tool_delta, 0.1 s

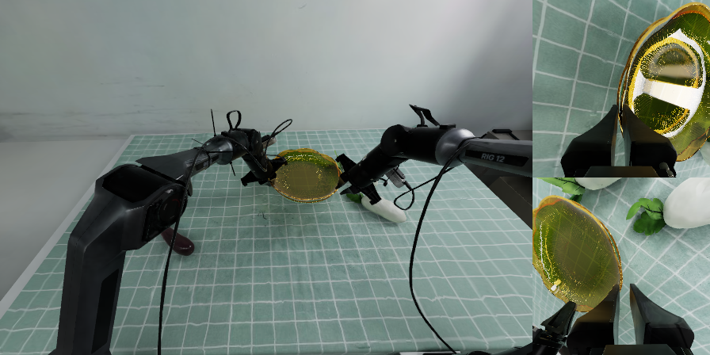R 207 442 386, -23 93 30, 53 38 -76, 13. L 5 485 459, 28 92 26, 89 -35 28, 5. Camera 539, -1 71 70, 100 2 0

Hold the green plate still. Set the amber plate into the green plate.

R500500500500500500501 L502502497499502499495
